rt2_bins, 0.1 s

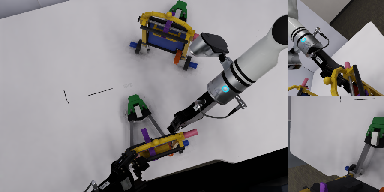R 277 -51 175, -24 70 -68, 11 -67 -73, 0. L 219 39 214, 41 -84 -36, -70 -3 -72, 9. Camera 163 50 978, 25 -7 -97, -27 -96 0

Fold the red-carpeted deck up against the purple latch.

0 128 128 128 128 128 128 255 128 128 128 128 128 128 255
